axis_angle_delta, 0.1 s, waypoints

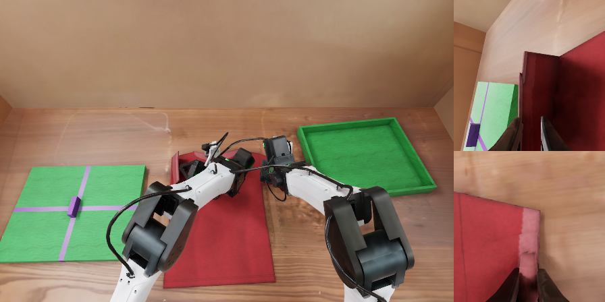R 487 -152 23, 54 -8 -84, -16 -99 0, 11. L 477 131 62, 51 77 -38, 18 -52 -83, 14. Camera 62 5 783, 55 0 -83, -1 -100 0

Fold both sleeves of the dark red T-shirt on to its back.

right position: 0.0 0.0 0.0; rotation: -0.15 0.53 0.84 0.2; gripper: 0.0
left rotation: 0.52 0.79 0.32 0.5; gripper: 2.8
